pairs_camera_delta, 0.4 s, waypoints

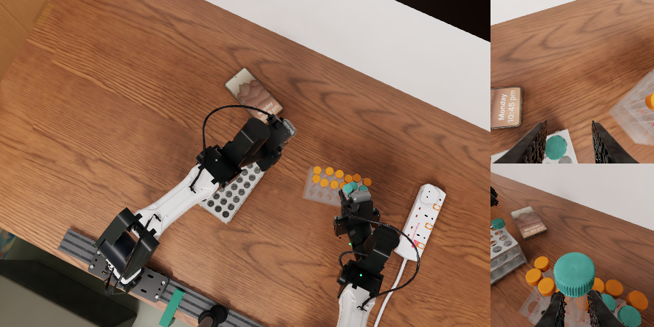R 241 70 1298, -19 -82 54, 98 -21 3, 14. L 85 -59 1321, 63 -26 73, 58 78 -23, 32. Camera 1470, 0 -18 -98

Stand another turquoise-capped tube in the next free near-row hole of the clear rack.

R: position x=+6 y=+8 z=+13 rotation rx=-1.9 ry=-1.2 rz=+2.1 grip=-5 | L: position x=-8 y=+0 z=+24 rotation rx=-2.0 ry=-2.6 rz=-2.1 grip=-1
